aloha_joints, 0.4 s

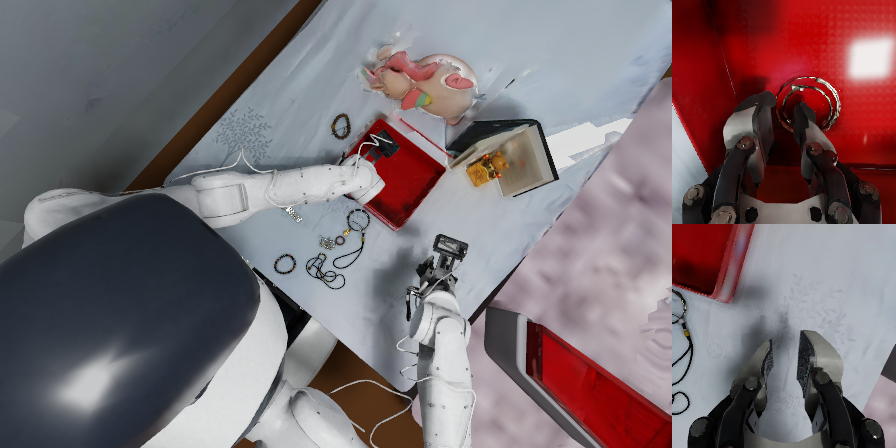R joints -77 -12 63 -122 -20 19 41, 408 -291 152, 58 21 -79, 34 -94 0, 22. L joints 42 -102 -45 -49 79 34 -73, 504 16 27, 34 15 -93, -11 -97 -19, 14. Camera 226 -116 1102, 10 8 -99, 64 -77 0
[0.733, -1.776, -0.792, -0.863, 1.381, 0.593, -1.282, 0.12, -1.346, -0.213, 1.094, -2.133, -0.349, 0.329, 0.709, 0.18]

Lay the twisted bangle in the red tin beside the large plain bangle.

[0.757, -1.744, -0.775, -0.963, 1.400, 0.618, -1.324, 0.13, -1.346, -0.213, 1.094, -2.133, -0.349, 0.329, 0.709, 0.18]
